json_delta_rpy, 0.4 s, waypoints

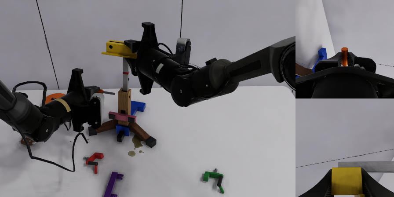R 466 -14 250, 86 49 -11, -16 6 -99, 27. L 483 84 117, 83 -48 -27, 26 -9 96, 11. Camera -181 -3 618, 78 -6 -62, -8 -100 0

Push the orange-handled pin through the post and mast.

{"right": {"position": {"x": -0.6, "y": 2.2, "z": 1.7}, "rotation": {"roll": 0.0, "pitch": 0.2, "yaw": 0.3}, "grip": 0.00}, "left": {"rotation": {"roll": 0.1, "pitch": 0.1, "yaw": -0.1}, "grip": 0.00}}
